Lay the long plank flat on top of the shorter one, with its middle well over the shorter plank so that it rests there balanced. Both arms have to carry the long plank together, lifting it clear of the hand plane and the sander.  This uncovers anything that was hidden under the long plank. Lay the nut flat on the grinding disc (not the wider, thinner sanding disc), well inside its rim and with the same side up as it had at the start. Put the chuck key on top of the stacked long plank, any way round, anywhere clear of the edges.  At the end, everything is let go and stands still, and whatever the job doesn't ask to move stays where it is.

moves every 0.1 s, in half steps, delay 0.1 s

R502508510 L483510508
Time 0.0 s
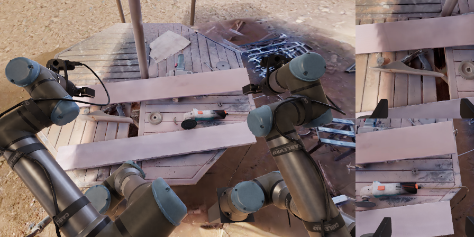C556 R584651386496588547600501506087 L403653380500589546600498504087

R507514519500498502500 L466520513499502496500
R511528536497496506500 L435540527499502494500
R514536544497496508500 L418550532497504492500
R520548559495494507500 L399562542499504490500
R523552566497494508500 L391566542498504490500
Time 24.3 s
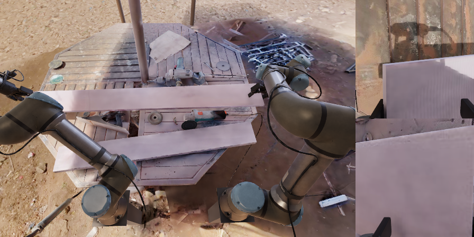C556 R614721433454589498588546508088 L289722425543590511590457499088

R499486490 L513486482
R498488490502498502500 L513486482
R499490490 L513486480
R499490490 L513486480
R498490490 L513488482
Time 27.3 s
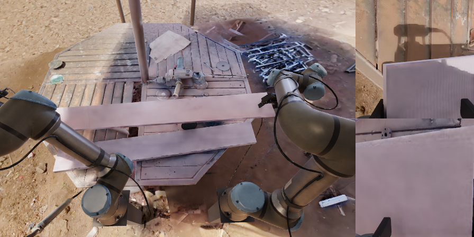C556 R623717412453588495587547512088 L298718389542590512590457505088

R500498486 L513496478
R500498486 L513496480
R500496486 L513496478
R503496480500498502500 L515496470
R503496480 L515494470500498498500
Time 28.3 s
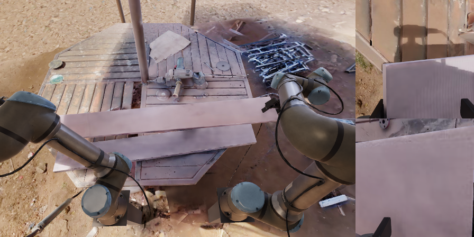C556 R626717404453588494587547513088 L302718376542590512590457506088

R500498484 L513496478
R503498480 L517496470498498500500
R501498480498498500500 L515496470
R503496482 L515498468
R501496480 L515498470
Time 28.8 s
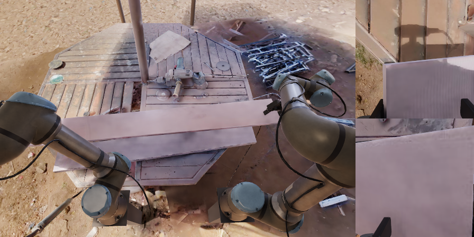C556 R627717400454588493587547514088 L304718370541590512590458507088

R503498480 L517498470
R500498486 L513496480
R500498488 L513498478
R500498486500498502500 L514498476500498498500
R503500480 L515500468
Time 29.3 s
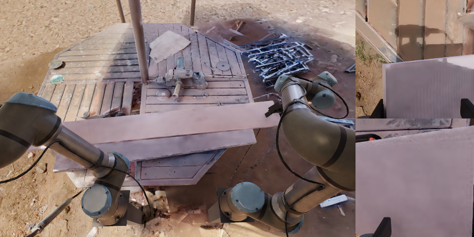C556 R629717396454589493587546514088 L305718364541590512590458507088

R503500480 L515498470
R501500480 L515500470
R503500482500498502500 L515500470
R503500482 L515500470
R500500488 L513498480498498498500
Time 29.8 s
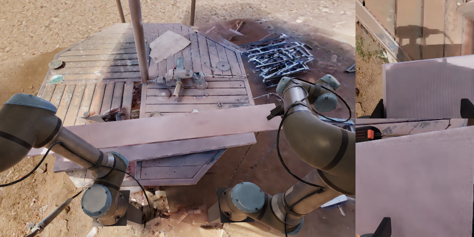C556 R630718392454588492587547515088 L307718356541590513590457508088

R498506488 L511506479
R498514488 L511514481
R500520486 L514520476
R500520486500498502500 L513518478
R500520486 L514518476
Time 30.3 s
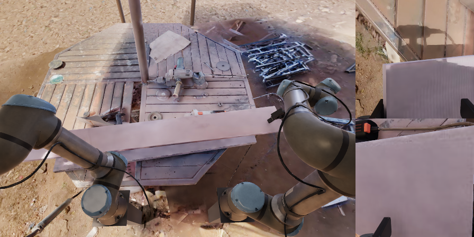C556 R631720389454588492587547515088 L308720352541590512590457510088

R500522486 L512520475
R500522486 L514520476
R499526490 L511524481500498498500
R497530493 L510526487
R496532497498498502500 L507530491
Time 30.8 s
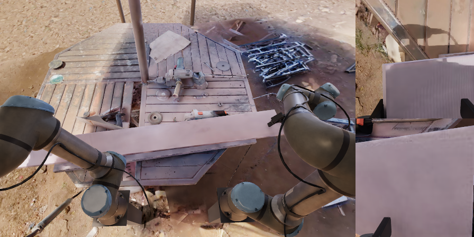C556 R632725386454588492587547516088 L310726346541590513590457510088

R494532497 L507532493
R496532497 L507534491
R494532497 L507534491
R496530497 L509532491
R495524495 L509526493
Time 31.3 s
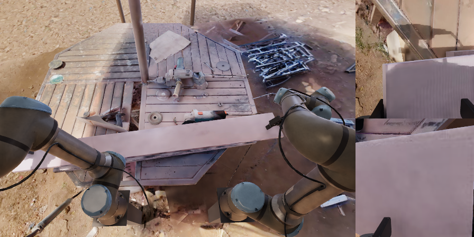C556 R632732386454588491587547517088 L310732344541590513590458510088

R494524497 L508524497
R494522497 L506524499
R494524499 L508524501
R494520499 L508522501
R496518499 L508520499
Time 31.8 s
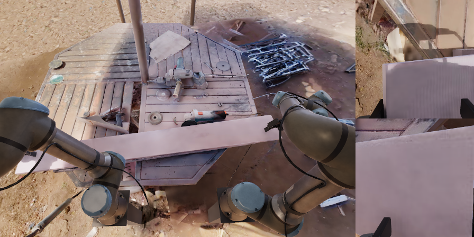C556 R632737385454588491587547517088 L310737343541590513590458510088

R496516499 L508518499
R494516497 L508516499
R494514497 L506516501
R494514497 L508516501
R496512499 L508514501
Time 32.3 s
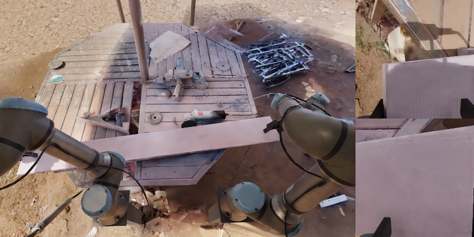C556 R632741385454588491587547517088 L310740343541590513590458510088

R494512499 L508512501
R494510499 L508510501
R494508499 L508510501
R494508499 L508510501
R494508499 L508510501
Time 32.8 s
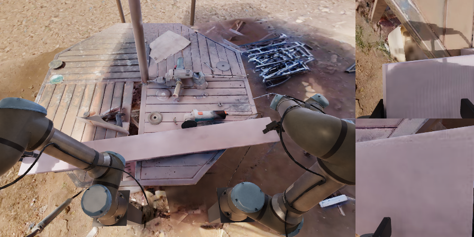C556 R632743385454588491587547517088 L310742343541590513590458510088

R494508499 L508510501
R494506499 L508508501
R494506499 L508508501
R494506499 L508508501
R494508499 L508510499
